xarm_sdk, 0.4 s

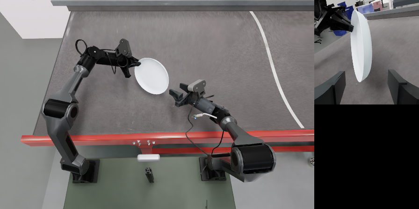R 314 -132 167, 70 68 -24, 61 -73 -29, 64. L 451 39 187, 32 -75 -58, 95 25 20, 7. Camera -150 -48 888, 47 0 -88, -2 -100 -1
right.set_servo_cartesian([314.4, -132.3, 167.3, -129.4, -67.9, -8.6])
right.set_gripper_position(629)
left.set_servo_cartesian([451.0, 38.6, 186.9, 161.3, 52.3, 90.0])
left.set_gripper_position(70)

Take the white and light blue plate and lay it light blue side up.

right.set_servo_cartesian([318.3, -137.9, 171.7, -126.5, -67.7, -13.3])
right.set_gripper_position(618)
left.set_servo_cartesian([452.8, 35.0, 195.0, 161.8, 54.7, 91.0])
left.set_gripper_position(0)
